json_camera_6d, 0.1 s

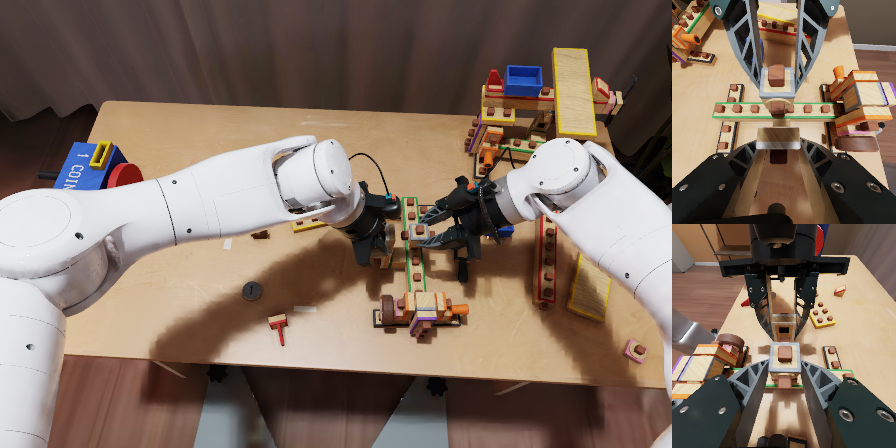R 148 20 783, -70 34 63, 0 -88 48, 31. L 87 34 807, 50 39 77, 0 89 -46, 31. Camera 829, 0 -47 -88
{"right": {"position": [0.148, 0.020, 0.783], "rotation": [-0.713, -0.336, -0.615, 0.004, -0.879, 0.476], "gripper": 0.031}, "left": {"position": [0.087, 0.034, 0.807], "rotation": [0.867, -0.228, -0.443, 0.001, 0.890, -0.455], "gripper": 0.031}}

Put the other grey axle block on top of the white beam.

{"right": {"position": [0.141, 0.020, 0.781], "rotation": [-0.707, -0.346, -0.617, 0.004, -0.874, 0.485], "gripper": 0.000}, "left": {"position": [0.087, 0.034, 0.807], "rotation": [0.867, -0.228, -0.443, 0.001, 0.890, -0.455], "gripper": 0.000}}
